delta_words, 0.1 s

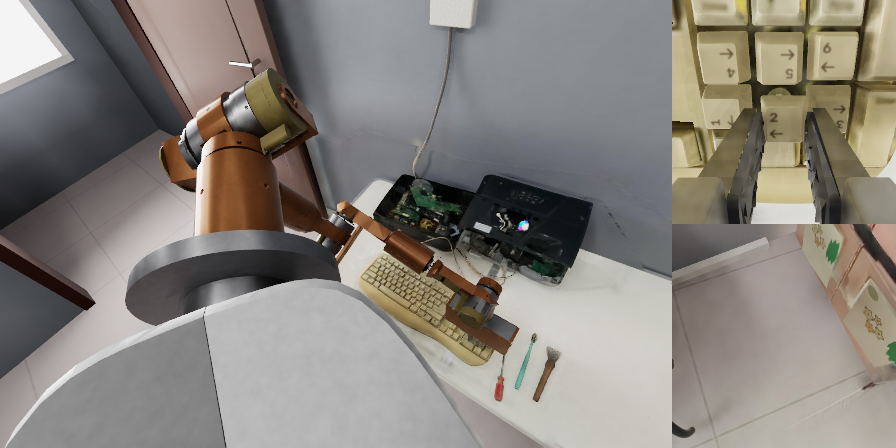R 722 779 -216, 61 74 27, 42 -2 -91, 84. L 212 908 326, 3 100 -1, 74 -3 -67, 13. Base. Head 65 56. Camera 952, -14 74 65, 98 18 0

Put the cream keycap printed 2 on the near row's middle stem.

R right 0 tipaway 0 L left 1 up 1 away 1 tipleft 1 close 2 E499500
